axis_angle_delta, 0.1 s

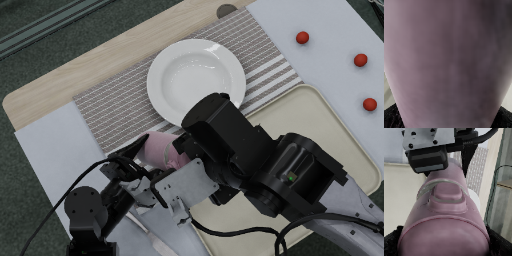R 303 -125 252, 50 16 -85, 85 11 52, 65. L 384 -92 116, 40 -91 -14, -79 -26 -56, 65. Camera 116 -6 956, 30 -19 -93, -52 -85 0

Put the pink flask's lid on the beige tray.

right position: -1.4 -0.6 2.3; rotation: 0.02 -0.75 0.66 1.5; gripper: 2.4
left position: 0.3 0.2 0.0; rotation: -0.07 0.55 0.83 1.2; gripper: 2.4
